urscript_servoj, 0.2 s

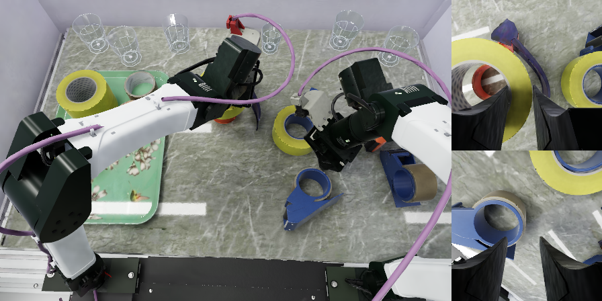R joints 15 85 62 -53 -16 -34, 257 -204 108, 13 32 -94, 80 -60 -9, 38. L joints -43 110 84 -14 -17 -19, 414 -13 142, 74 -27 -62, -29 -95 7, 27. Camera -1 2 731, 40 3 -92, 3 -100 -2
servoj([0.2682, 1.4905, 1.0842, -0.9312, -0.2784, -0.5979]) # right
rq_move(144) # right
servoj([-0.7469, 1.9228, 1.4695, -0.2375, -0.2893, -0.3312]) # left
rq_move(177) # left

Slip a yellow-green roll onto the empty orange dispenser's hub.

servoj([-0.7404, 1.9279, 1.4534, -0.2363, -0.2852, -0.3255]) # left
rq_move(229) # left
